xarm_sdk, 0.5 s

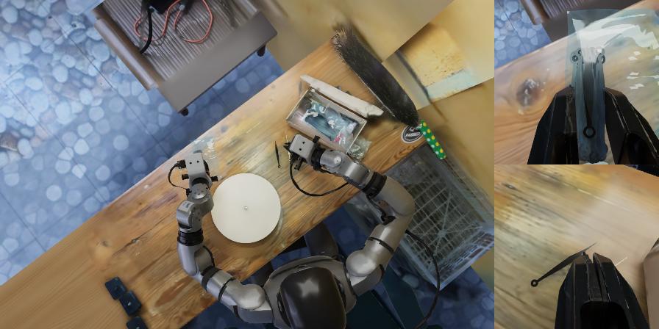R 357 -83 68, 52 56 -65, 73 -68 -1, 2. L 390 178 45, 62 -7 -78, -12 -99 -1, 20. Camera 291 63 1175, 5 -2 -100, -30 -95 0
right.set_servo_cartesian([357.5, -83.1, 67.5, -179.4, -49.7, 46.7])
right.set_gripper_position(24)
left.set_servo_cartesian([390.0, 178.4, 45.0, -179.5, -38.9, -7.0])
left.set_gripper_position(209)

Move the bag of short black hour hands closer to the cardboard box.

right.set_servo_cartesian([357.4, -82.8, 67.7, -179.4, -49.7, 46.7])
right.set_gripper_position(21)
left.set_servo_cartesian([389.9, 132.4, 45.2, -179.5, -38.8, -0.7])
left.set_gripper_position(149)
